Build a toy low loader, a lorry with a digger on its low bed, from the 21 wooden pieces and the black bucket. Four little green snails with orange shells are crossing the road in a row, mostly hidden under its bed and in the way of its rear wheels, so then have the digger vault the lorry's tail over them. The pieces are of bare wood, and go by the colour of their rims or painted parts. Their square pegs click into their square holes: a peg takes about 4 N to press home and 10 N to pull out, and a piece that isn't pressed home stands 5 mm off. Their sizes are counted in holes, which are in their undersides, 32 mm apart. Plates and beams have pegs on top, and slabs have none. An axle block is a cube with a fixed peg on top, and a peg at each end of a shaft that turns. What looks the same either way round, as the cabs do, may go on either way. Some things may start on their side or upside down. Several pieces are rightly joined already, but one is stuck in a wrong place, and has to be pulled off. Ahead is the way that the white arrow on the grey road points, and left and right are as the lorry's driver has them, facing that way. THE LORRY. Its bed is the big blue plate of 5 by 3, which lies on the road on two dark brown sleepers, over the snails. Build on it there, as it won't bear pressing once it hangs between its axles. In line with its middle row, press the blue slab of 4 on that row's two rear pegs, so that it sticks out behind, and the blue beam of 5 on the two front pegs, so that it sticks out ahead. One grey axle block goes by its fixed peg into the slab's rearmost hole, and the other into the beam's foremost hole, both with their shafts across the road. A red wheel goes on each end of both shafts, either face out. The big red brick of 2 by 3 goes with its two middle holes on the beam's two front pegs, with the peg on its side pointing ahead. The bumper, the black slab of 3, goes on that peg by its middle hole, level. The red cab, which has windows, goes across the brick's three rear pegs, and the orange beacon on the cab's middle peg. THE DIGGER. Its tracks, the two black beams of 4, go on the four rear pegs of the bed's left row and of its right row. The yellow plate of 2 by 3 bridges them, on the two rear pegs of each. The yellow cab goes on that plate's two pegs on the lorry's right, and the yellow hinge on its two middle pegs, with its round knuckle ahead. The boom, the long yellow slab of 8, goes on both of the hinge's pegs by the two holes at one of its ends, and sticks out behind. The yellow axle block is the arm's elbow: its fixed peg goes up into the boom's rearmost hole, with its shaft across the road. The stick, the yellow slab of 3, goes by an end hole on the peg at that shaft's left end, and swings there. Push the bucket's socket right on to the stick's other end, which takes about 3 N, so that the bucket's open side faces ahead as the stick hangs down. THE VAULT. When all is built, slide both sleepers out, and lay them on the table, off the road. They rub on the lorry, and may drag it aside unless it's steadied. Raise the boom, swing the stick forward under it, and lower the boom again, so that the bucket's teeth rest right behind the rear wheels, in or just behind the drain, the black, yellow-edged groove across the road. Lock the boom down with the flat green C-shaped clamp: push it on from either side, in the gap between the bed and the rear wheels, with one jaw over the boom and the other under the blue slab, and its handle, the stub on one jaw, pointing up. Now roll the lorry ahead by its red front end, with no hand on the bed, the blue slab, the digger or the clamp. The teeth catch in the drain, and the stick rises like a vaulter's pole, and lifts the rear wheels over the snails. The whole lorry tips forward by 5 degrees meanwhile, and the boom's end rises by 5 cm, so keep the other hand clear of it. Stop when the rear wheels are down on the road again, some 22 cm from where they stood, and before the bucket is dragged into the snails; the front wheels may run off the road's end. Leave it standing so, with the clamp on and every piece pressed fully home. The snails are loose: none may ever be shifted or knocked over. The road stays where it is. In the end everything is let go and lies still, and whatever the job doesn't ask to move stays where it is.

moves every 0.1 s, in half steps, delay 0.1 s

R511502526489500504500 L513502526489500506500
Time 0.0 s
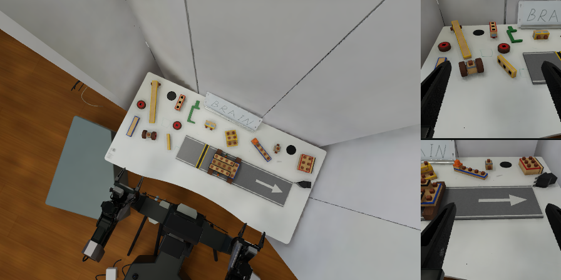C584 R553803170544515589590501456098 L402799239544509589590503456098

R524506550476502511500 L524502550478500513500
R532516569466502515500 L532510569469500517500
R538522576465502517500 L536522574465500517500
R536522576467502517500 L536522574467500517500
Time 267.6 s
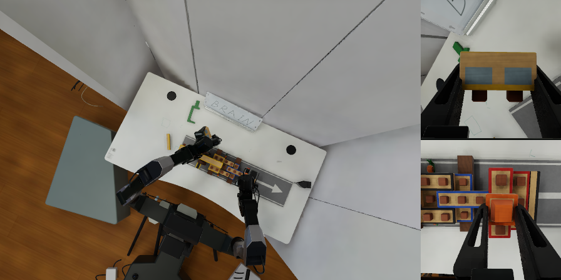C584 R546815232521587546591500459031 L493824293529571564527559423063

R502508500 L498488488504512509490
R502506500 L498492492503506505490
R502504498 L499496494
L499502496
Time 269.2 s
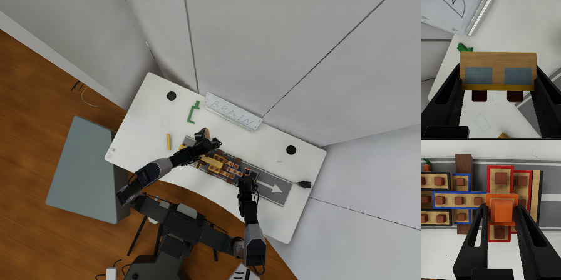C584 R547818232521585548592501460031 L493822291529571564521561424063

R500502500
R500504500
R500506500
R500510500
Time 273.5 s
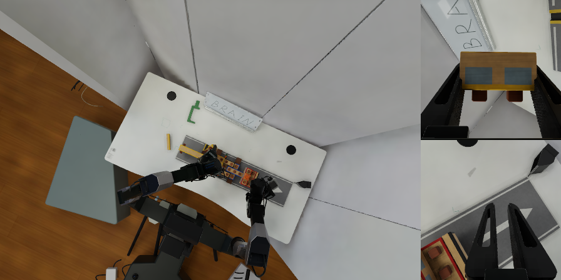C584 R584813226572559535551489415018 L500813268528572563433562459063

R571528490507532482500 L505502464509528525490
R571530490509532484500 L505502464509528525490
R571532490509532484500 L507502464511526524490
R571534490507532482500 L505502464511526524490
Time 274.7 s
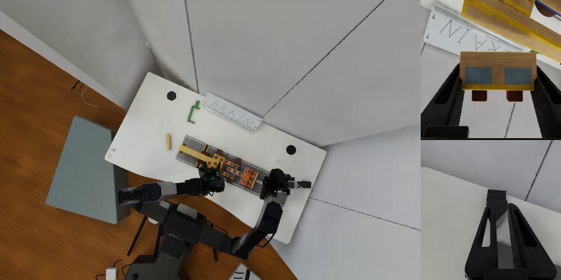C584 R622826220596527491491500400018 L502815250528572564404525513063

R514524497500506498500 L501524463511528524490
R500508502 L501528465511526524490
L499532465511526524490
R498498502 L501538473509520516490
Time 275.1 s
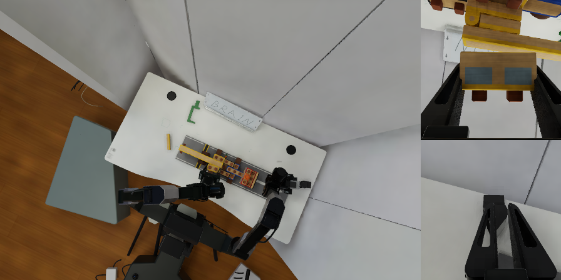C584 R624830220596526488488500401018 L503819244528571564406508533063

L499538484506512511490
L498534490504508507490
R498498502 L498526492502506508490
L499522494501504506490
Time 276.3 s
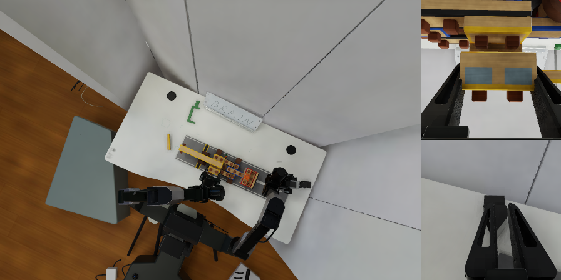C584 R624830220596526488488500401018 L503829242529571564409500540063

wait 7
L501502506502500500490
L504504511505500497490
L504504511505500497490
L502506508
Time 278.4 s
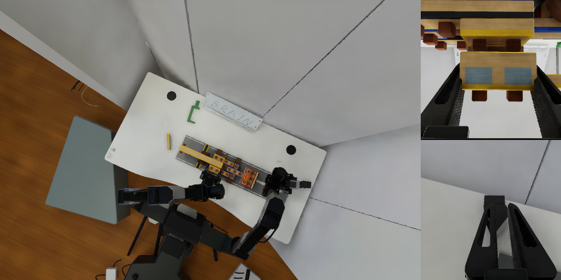C584 R624830220596526488488500401018 L504830244530568566409501541063

L498504502
L498502502
L500502502
L500504500
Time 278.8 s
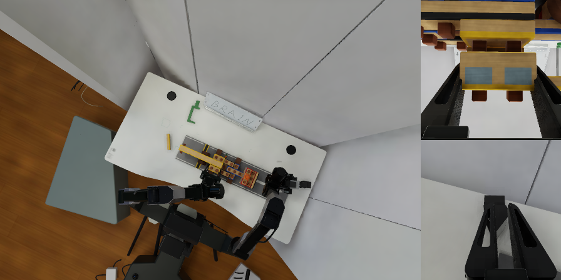C584 R624830220596526488488500401018 L504831244530568567409501541063

L500506500
L500510502
L502512502
L491534496496502509490
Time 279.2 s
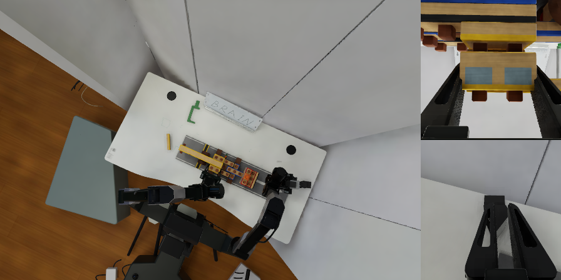C584 R624830220596526488488500401018 L504832245530568567409501541063

L482554491493504516490
L484548491495504513490
L475560487492504520490
L468572484489504525490
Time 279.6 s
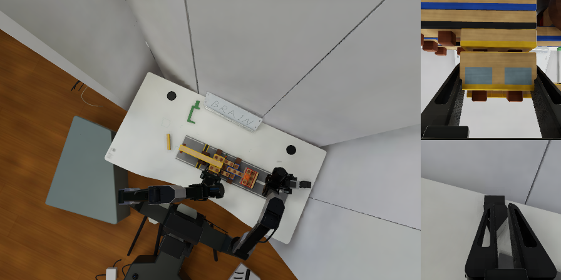C584 R624830220596526488488500401018 L504833245530568566409501541063

L464578483489506527490
L466570482491506524490
L466568484491504524490
L479544488495504515490
L493520493500502508490
L491522494500502508490
L489526494498502509490
L489526494498502509490
L488526492498502509490
L490526492498502509490
L489526494498502509490
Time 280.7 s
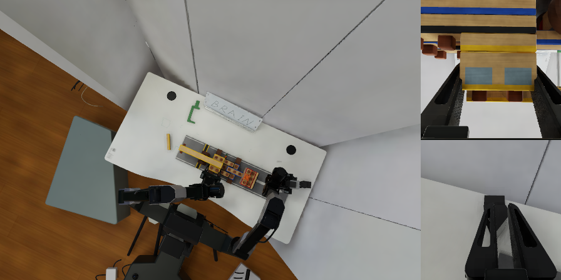C584 R624830220596526488488500401018 L504834244530569566409501541063

L489526494498502509490
L488526492498502509490
L495510497499502504490
L503494504500500498490
R502524500 L502496502500500498514
R502546500 L500498502500500500509
R502544498 L496472491500500500507
R499528496495500503500 L491444477
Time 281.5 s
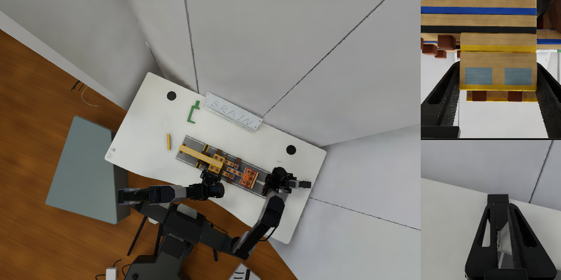C584 R624834220596525488488501401018 L503834245529570566409499541072

R499510496 L496444478
L485438485496492489500
L462440491489484488500
L464448493492486491500
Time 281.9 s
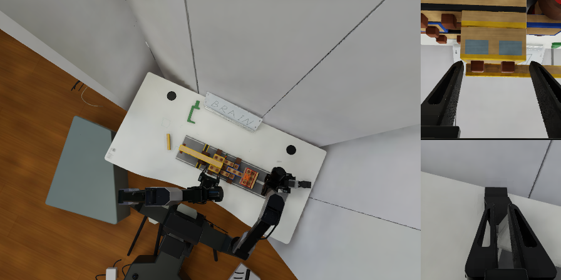C584 R624835220596526488488500401018 L499825242527571565407503535072

L459446500489482486500
L448450504484474483500
L438452508482470483460
L439452512484470483460
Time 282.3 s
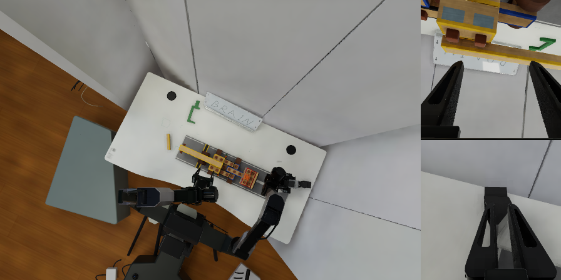C584 R624835220596526488488500401018 L490817242523574563403515518059

L444458514484470483472
L444464514484468483491
L448468515487468484500
L450472516487468484500
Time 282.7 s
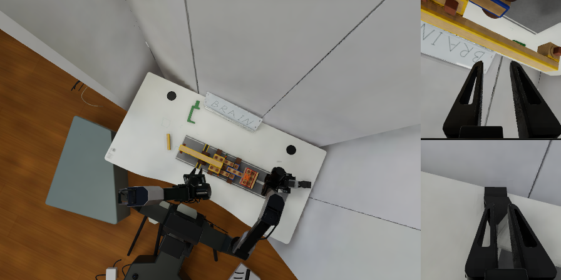C584 R624835220596526488488500401018 L480811244518578559404527495031

L453476518485468485500
L453480518485468485500
L455482519487468484500
L457486519489466486500
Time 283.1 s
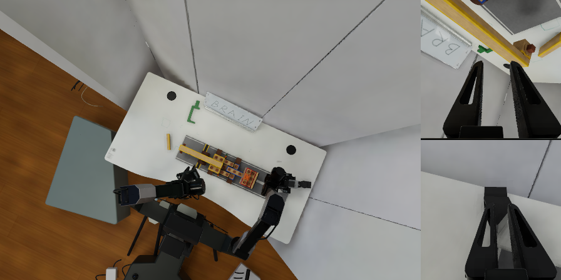C584 R624835220596526488488500401018 L471808248513583554412535467031

L459488519489466486500
L461492518487466486500
L461494520487466486500
L462494522489466486500
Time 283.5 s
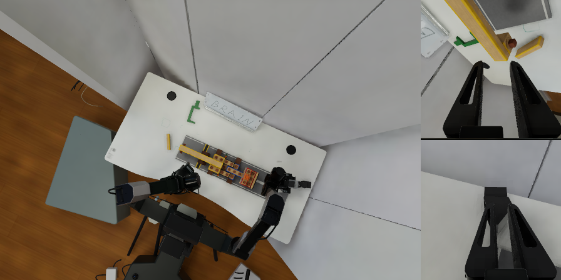C584 R624835220596526488488500401018 L465808251509586550425539447031

L463496520489466486500
L463498520489466488500
L465498519489464488500
L467500519489464488500
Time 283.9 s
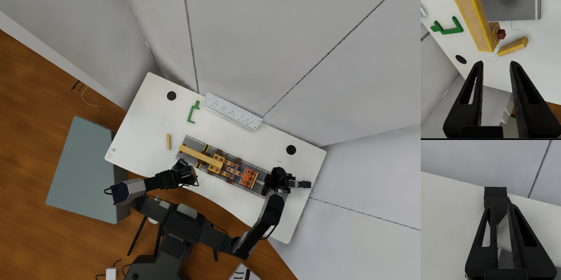C584 R624835220596526488488500401018 L459808254506589546444541428031

L467500519489464488500
L467502519490464490500
L467502517492464489500
L469504517492464489500
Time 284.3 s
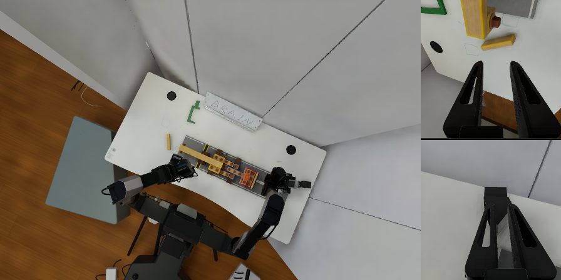C584 R624835220596526488488500401018 L453809258502592540470539413031

L468502515492464489500
L469502517492464489500
L468502515492464489500
L466502515492464489500
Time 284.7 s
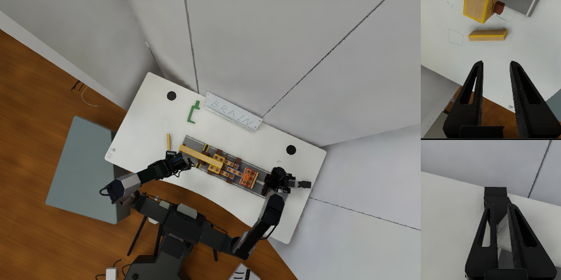C584 R624835220596526488488500401018 L448810261500593536492535407031

L468502513490464490500
L468502513492462491500
L470504514492462491500
L472504514492464491500
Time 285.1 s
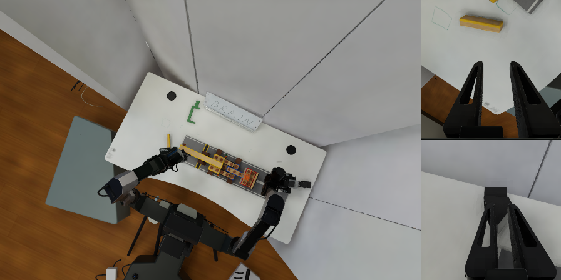C584 R624835220596526488488500401018 L443811263498595530519530406031

L472506514492464491500
L474510511492464491500
L476510511493462493500
L476510513493462493500
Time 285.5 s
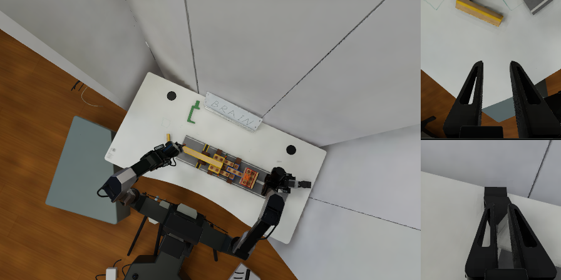C584 R624835220596526488488500401018 L438813266497597524544523413031

L480512514493464493500
L480516514493462493500
L483518516493462493500
L485518517493462493500
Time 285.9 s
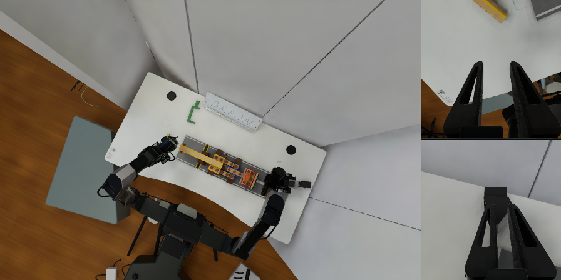C584 R624835220596526488488500401018 L435815268496598519566517427031

L487522517491462494500
L489524517491464494500
L492526520493464495500
L494528520493462495500
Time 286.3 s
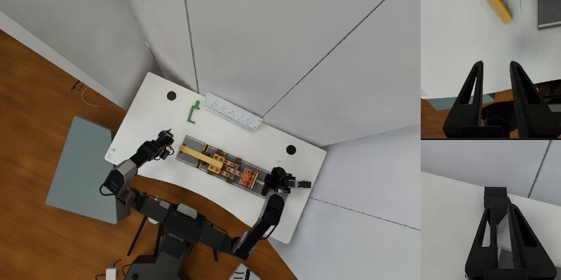C584 R624835220596526488488500401018 L432819271496599513583510446031

L498532521493462495500
L500534522493462495500
L503538524493464495500
L505542524491464496500
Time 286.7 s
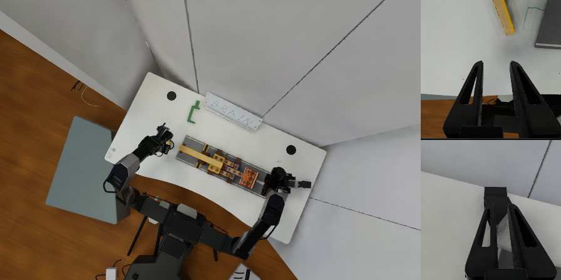C584 R624835220596526488488500401018 L432825275497600508595505469031

L507546525491462496500
L509550527491462498500
L513552526491466498500
L515548522491472498500
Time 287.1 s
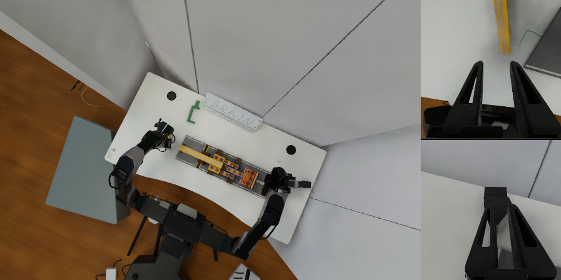C584 R624835220596526488488500401018 L434833280499600502600501495031

L512540518494476499500
L506534511496486499500
L503530505
L500524502
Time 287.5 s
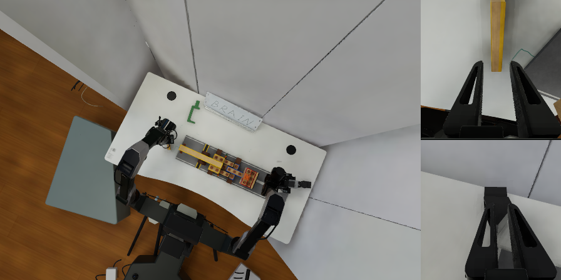C584 R624835220596526488488500401018 L436839283500600500600500505031

L500522498
L500518498498498500500
L500518498
L500518498498496500500
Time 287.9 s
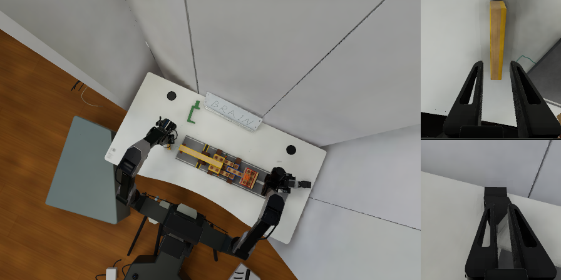C584 R624835220596526488488500401018 L436843283500600500600500505031

L500516498
L500510498
L500504498
hold
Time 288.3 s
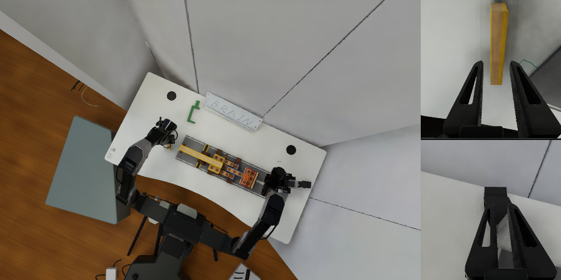C584 R624835220596526488488500401018 L436844283500600500600500506031

hold
R497516505 L504522497
R491532508 L505542495
R493544506 L503550493
R495548503 L498548492
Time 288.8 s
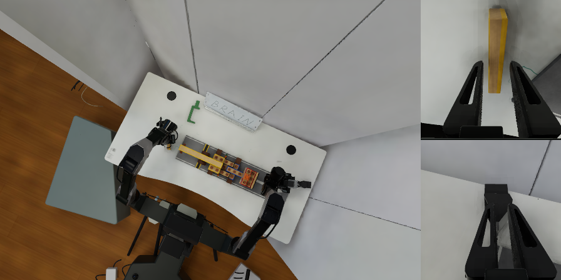C584 R623839221596526488488500401018 L436850283500600500600500507031

R500540500 L499538496
R500536498 L499530496
R502528500 L500516498
R502524500 L500506498
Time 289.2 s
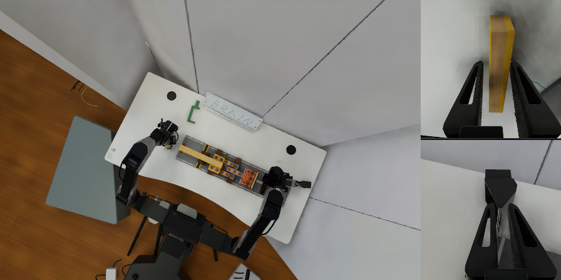C584 R623845221596526488488500401018 L436855283500600499600500507031

R502516500500500500482 L502502498500502500469
R500508500500500500482 L502500498500502500469
R500504500500500500493 L500500498500500500483
L500500500500500500486
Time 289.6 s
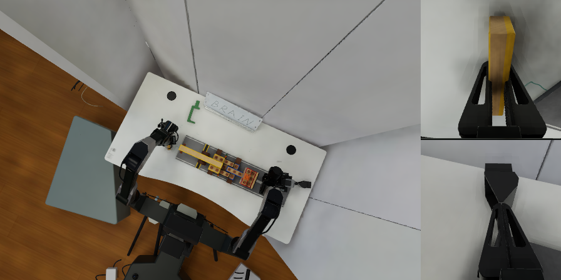C584 R623846221596526488488500401003 L436856282500600499600500507015

L500500500500500500486
L502500500500502500486
R500494500 L502490500
R500486500 L502480500
R500466500 L502464500
R500448502 L505448503
R501456504 L507458505
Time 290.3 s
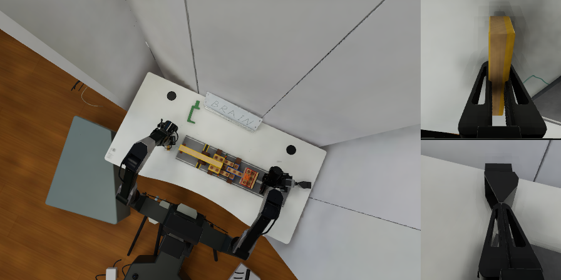C584 R623843220596526488488498401003 L435852281499600497600502507015

R501474504 L507476505
R500492500 L504492501
R500498500 L502496500
hold
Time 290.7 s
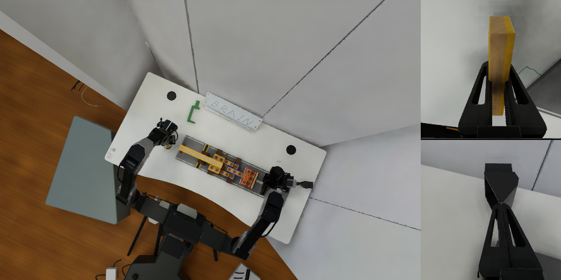C584 R623840221596526488488500401003 L436849282500600499600500507015

L502496502
L502496502
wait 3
R495474507493494504498 L496482482503506495490
R491450516487488507498 L489466464506514491490
R485436526485484507498 L484464440511522485490
R480434533484478509498 L486468431514526481490
R485456526489484506498 L490478449509518486490
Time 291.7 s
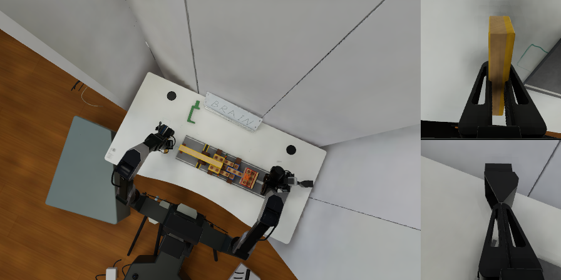C584 R620833224595532494499485401003 L434845273508600503599492493015

R486458521489486504498 L495480454511518485490
R481460526479480508498 L500482451514526481490
R472458534478474511498 L501482433514530481490
R473448536481474508498 L508478437516530480490
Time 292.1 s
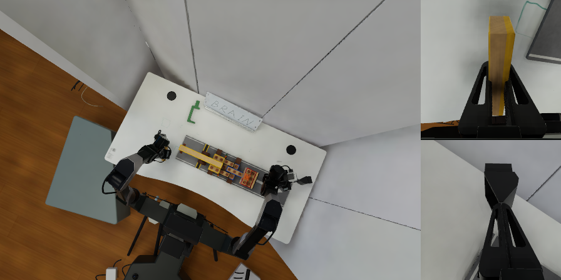C584 R617827228593537502513471405003 L433843263519598508596483476015

R472452532479474506498 L517478442516532478490
R472456532479474506498 L519480443516530478490
R470460533479474506498 L522482447514530479490
R470460531479472506498 L526482448514532479490
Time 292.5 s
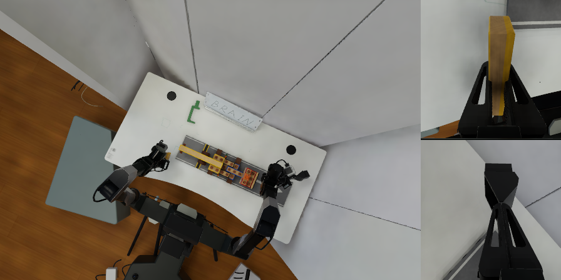C584 R611821234589544511532456416003 L437840253535593512585474454015

R468462531479472506498 L529482451514532479490
R467464529479472506498 L530484449514532479490
R465466530481472506498 L530484449514530479490
R465468528480472504498 L530484449514532479490
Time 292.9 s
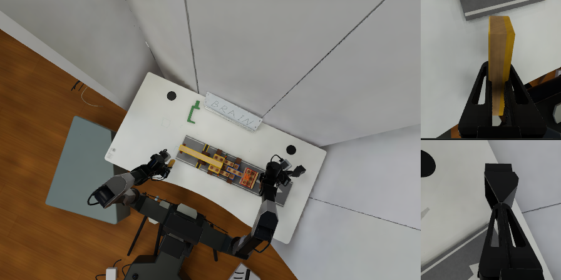C584 R605816239583551520550445433003 L444837244550586511569468435015

R465470528480472504498 L533486450514532481490
R463472528480470504498 L533488452514532481490
R462472526480470504498 L535488452512532481490
R462474524480470504498 L536490454512532481490
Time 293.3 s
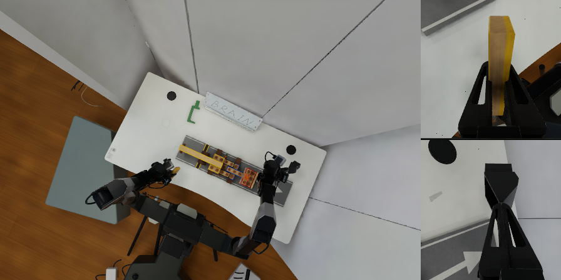C584 R598812243577558527564438455003 L451833235564576508549467419015

R462474524482470502498 L542490457512532481490
R460476524482470502498 L545494458511532483490
R457478521482468502498 L552494463511532483490
R457478521482468502498 L556494466513532483490
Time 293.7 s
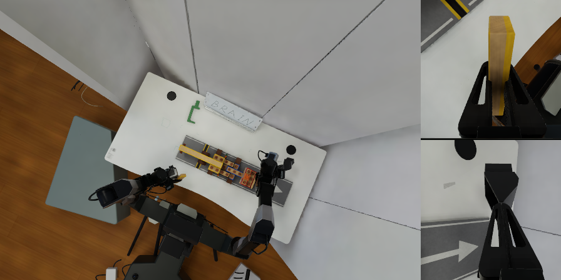C584 R590809247569564534572434480003 L460830228575566499525471408015

R457478519484468501498 L564496473513530483490
R457478519484468501498 L571496477511530483490
R474484511492480502498 L547502488506518491490
R474484511492480502498 L546502495505516493490
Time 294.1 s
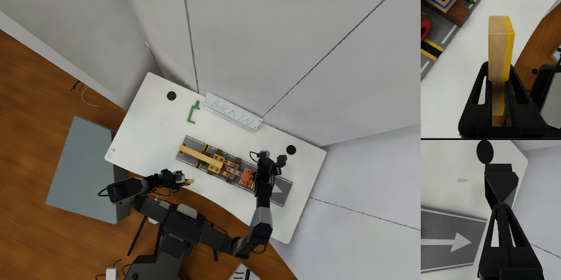C584 R583807250561570539575434502003 L472828224581558490505476403015

R466484513486472501498 L556498493508520490490
R454482515485468499498 L544498497506514491490
R454482515486466501498 L518504498
R453486512484466501498 L502506500
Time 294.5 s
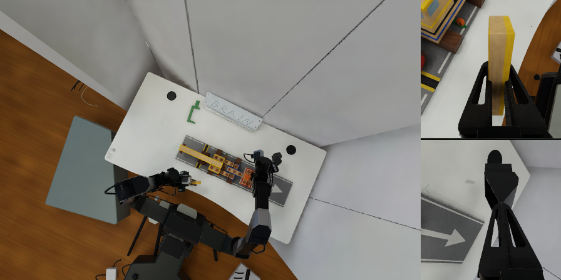C584 R576805252551575542572436526003 L479827223583554485495480402015

R455484511485466499498
R453484510488466500498
R453486508488466500498
R454484505487464498498
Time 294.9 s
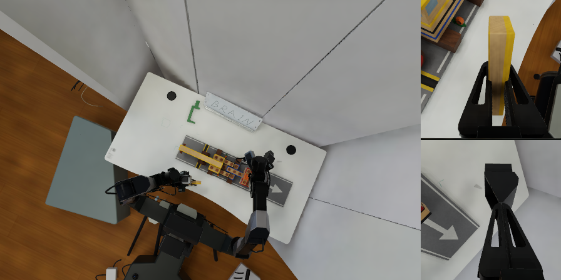C584 R567803253541579545563440549003 L479828223583554485495480402015

R452482506488464500498
R452482504488466500498
R452480504490464500498
R451482502492464500498
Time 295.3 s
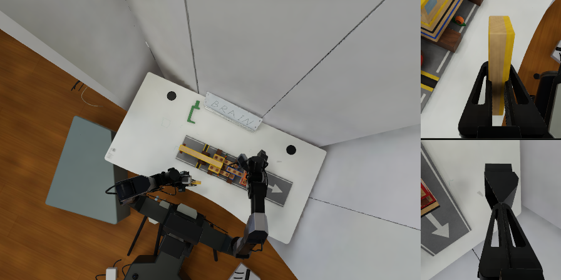C584 R558799253529583547548445568003 L479828223583554484495480402015

R453484499492464500498
R451484498492464500498
R451482498492464500498
R452482495492462500498
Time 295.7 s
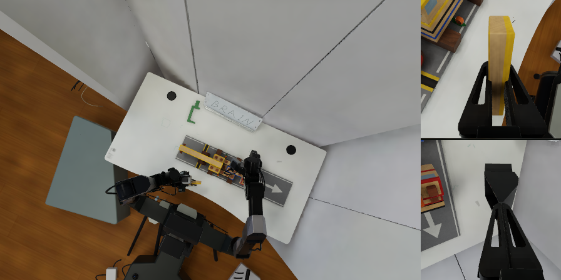C584 R549797252518587547528450582003 L479828223583554484495480402015

R452482493492462500498
R451482492494464499498
R451484492496464501498
R453484489496462501498
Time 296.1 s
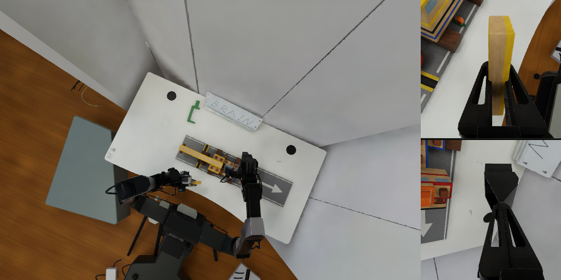C584 R539794250506589545505455589003 L479828223583554484495480402015

R455484489496462501498
R452484487496462501498
R452486487496464501498
R454488485496464501498
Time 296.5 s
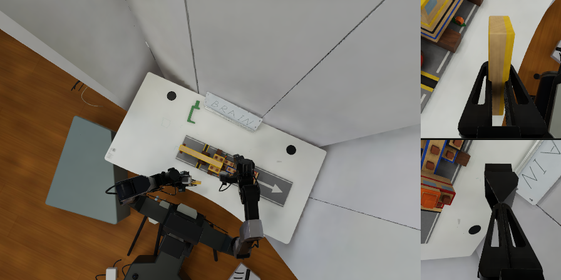C584 R531791247494591542481458589003 L479828223583554484495480402015

R454488485498462502498
R456488482498462502498
R457488480500462502498
R457490478501462504498
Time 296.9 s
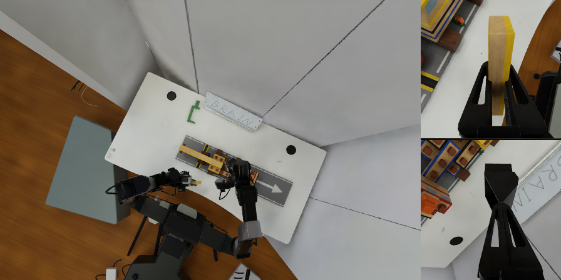C584 R522789244483591537458459581003 L479828223583554484495480402015

R456490476501462504498
R460490473503464504498
R460492473503464504498
R461492471503462504498
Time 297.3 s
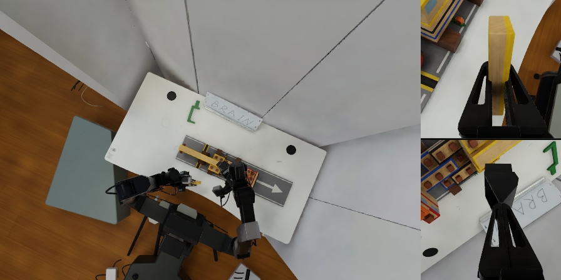C584 R514788239471590532440457567003 L479828223583554484495480402015

R460496473503462505498
R461500471503462505498
R463502471505464505498
R465502470506464507498
